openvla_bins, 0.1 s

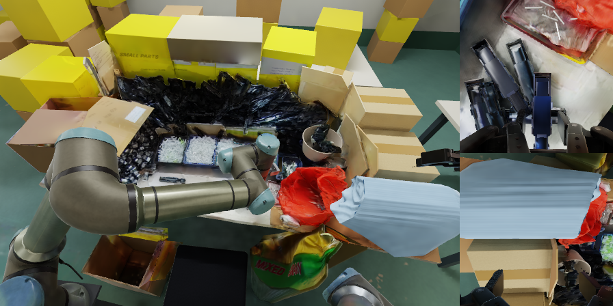R 514 30 541, 3 19 98, -99 -10 5, 88. L 83 176 911, -11 67 73, 39 71 -59, 42. Camera 864, 0 -64 -77

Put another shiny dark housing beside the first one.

128 128 128 128 128 128 255 128 130 130 128 128 128 110
